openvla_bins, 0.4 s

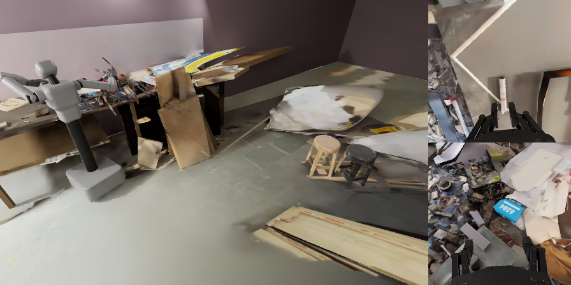R -1462 -742 2726, -82 40 41, 14 -56 82, 72. L -1737 -375 2380, 0 82 57, -82 32 -48, 16. Camera 1097, 0 -82 -57

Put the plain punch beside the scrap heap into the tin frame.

128 128 128 128 128 128 255 128 136 133 128 128 128 78
